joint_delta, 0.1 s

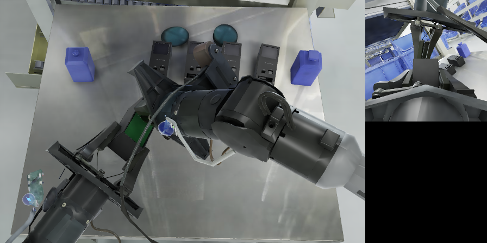R joints 58 89 -78 -1 42 96, 242 66 200, 38 54 -75, 49 57 66, 0. L joints -80 62 -7 -56 -63 -116, 201 98 177, 85 -53 -1, -46 -72 -52, 40. Camera -4 20 712, 41 -1 -91, 1 -100 2

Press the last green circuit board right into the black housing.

L504498500514501494460
